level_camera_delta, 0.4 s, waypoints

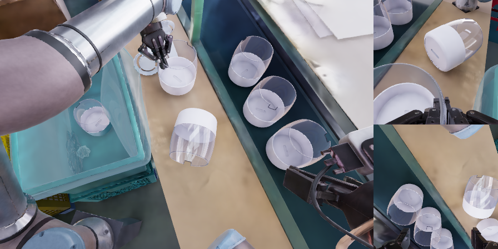R 242 325 54, 11 88 46, -98 2 20, 88. L -48 549 474, 32 81 -48, -75 -9 -65, 9. Camera 740, 6 91 41, 100 -6 0

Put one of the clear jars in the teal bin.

R500500500500500500501 L395389388500506499491
